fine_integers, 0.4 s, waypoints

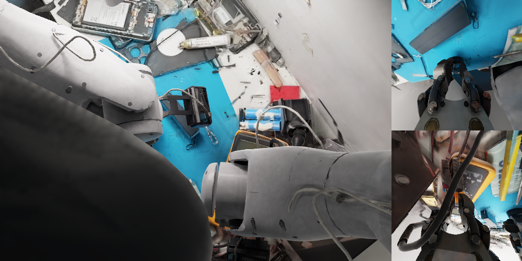R 259 -123 43, 10 -7 -99, -41 91 -10, 8. L 262 84 33, -1 1 -100, -77 -63 0, 13. Camera 182 -65 934, 14 8 -99, 48 -88 0
25878,-12323,4306,-6411,29858,-1346,762,26202,8402,3254,-28361,13439,130,1348

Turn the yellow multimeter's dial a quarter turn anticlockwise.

25841,-12284,4290,-6478,29853,-1353,2262,26286,8381,3330,-28394,13461,-38,2848
